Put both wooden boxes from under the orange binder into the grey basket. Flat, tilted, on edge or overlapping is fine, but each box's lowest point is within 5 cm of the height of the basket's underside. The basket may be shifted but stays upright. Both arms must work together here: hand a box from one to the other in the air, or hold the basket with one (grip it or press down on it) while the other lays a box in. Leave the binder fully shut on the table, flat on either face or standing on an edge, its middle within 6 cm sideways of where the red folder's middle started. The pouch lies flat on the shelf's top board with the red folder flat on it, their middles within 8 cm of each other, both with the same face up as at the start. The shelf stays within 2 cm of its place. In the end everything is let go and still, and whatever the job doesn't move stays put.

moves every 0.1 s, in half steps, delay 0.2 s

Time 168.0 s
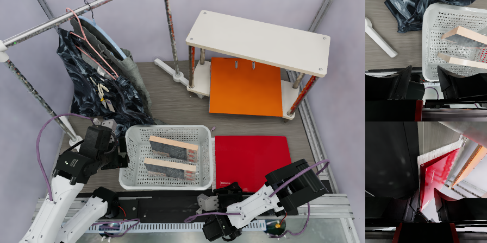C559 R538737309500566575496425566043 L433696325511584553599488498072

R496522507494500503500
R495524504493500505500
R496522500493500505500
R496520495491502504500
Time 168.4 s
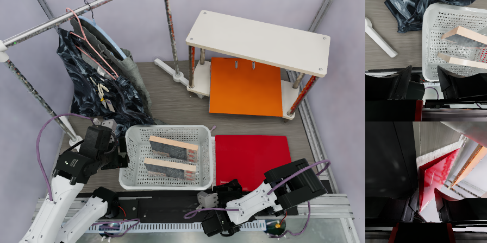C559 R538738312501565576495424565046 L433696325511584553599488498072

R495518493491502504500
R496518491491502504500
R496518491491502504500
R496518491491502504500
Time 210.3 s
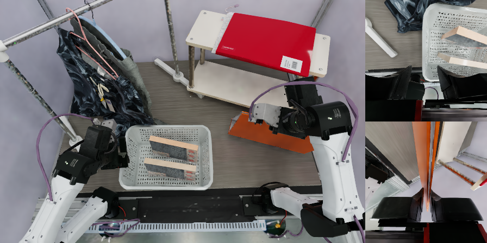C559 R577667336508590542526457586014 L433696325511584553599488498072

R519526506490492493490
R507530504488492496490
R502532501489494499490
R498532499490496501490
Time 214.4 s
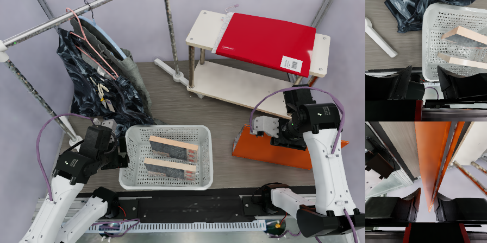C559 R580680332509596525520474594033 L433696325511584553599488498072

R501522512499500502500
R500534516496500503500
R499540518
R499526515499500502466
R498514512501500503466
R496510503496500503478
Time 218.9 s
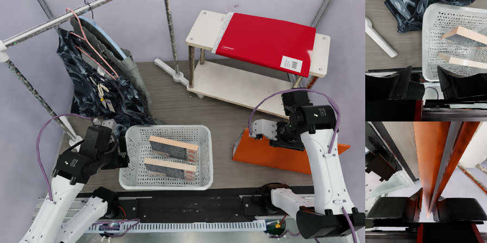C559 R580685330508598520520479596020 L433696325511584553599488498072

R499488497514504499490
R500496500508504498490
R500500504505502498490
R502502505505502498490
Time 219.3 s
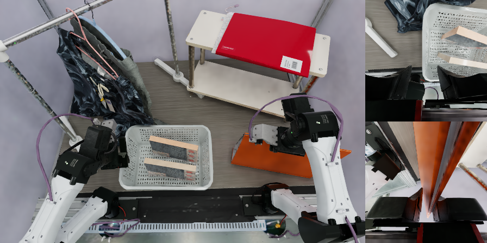C559 R579685326507598521520478596020 L433696325511584553599488498072

R502508505503504499490
R502512505
R501512507
R502510508
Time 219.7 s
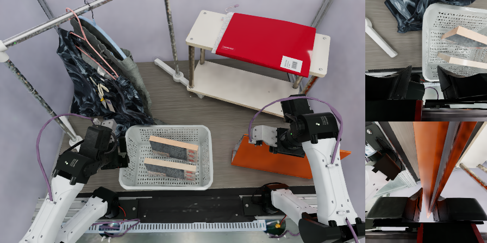C559 R579685325507597522520477595020 L433696325511584553599488498072

R501508510
R501508510
R501508512
R501508510
R501508510
R501508510
R501508510
R501508510
R501508510
R501508510
R501508510
R503508515498504499506
R505508521
R505508525498504499514
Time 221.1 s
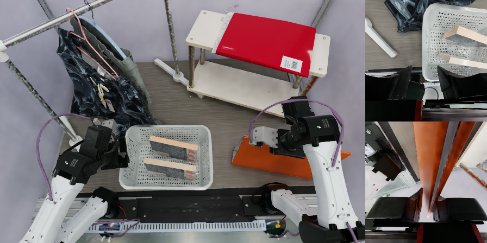C559 R579685325507597523520476595020 L433696325511584553599488498072

R504508530498502499511
R505504532500500500521
R507500533501500498511
R507496533499498497520
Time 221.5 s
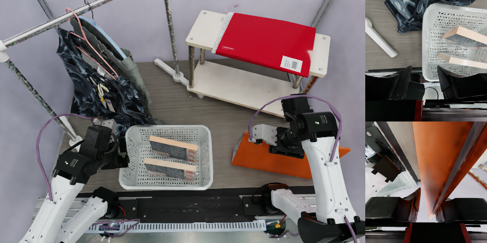C559 R579686327506598521522478595033 L433696325511584553599488498072

R508494536501498498512
R508490536501496498520
R508486536504498497512
R508484536504498497520
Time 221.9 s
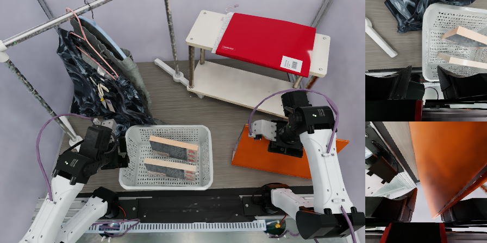C559 R580687331506598519522481596057 L433696325511584553599488498072

R510484537502498496512
R510460537513498493511
R509436534524498493500
R507414529535498490500
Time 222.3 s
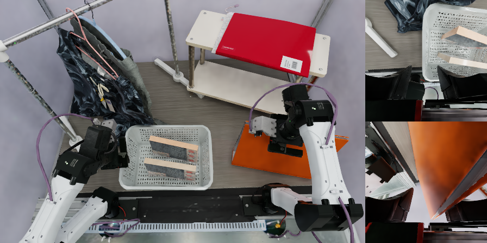C559 R580687333505599516522484596077 L433696325511584553599488498072

R507398524542500489500
R505380523551498486500
R502370522555498487500
R502362522560500485500
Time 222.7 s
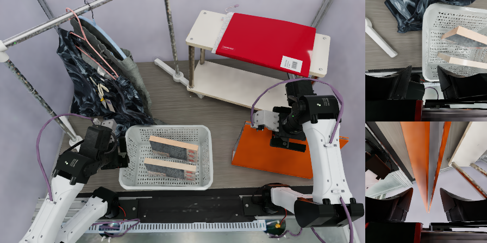C559 R581678336508597525521474594079 L433696325511584553599488498072

R504358518562504486500
R507394513549506490500
R508430511533508493500
R509460509520508497500
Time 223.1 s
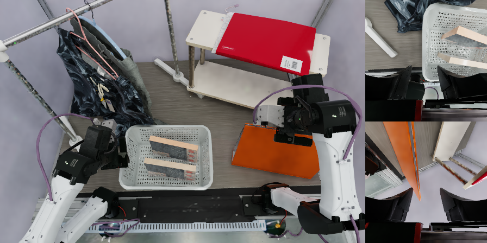C559 R580660339512586550514449585079 L433696325511584553599488498072

R504470514517508498500
R502470513516506500500
R502470513516506500500
R502470513516504500500
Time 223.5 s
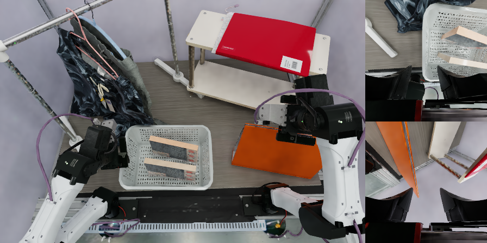C559 R581659339514585551514447584079 L433696325511584553599488498072

R502470513516504500500
R502470513518504501500
R502470513518504501500
R502470513518504501500
R502470513516504500500
R502470513516504500500
R501470512515504501500
R501472512515504501500
R501474512515504501500
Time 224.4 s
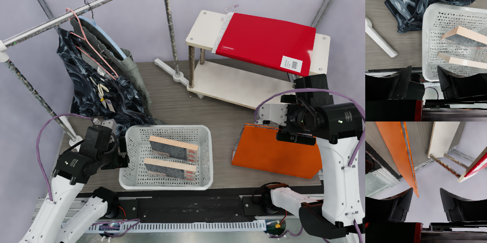C559 R582658339515585551514447583079 L433696325511584553599488498072

R501478512513504500500
R501478512513504500500
R501478512513504500500
R501478512512504502500
R499478511512504502500
R498478512512502502500
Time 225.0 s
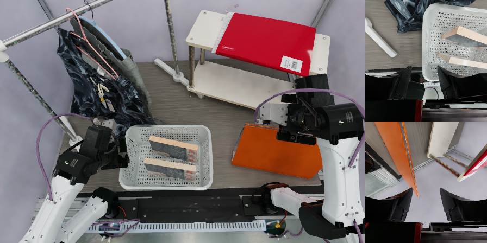C559 R582658339515584552515446583079 L433696325511584553599488498072

R498482512511502501500
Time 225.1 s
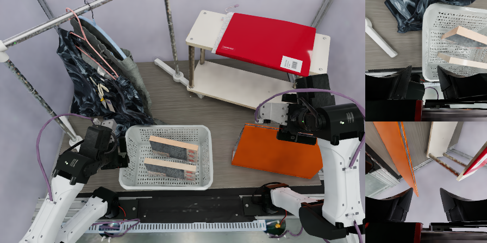C559 R582657339515584553516445582079 L433696325511584553599488498072

done
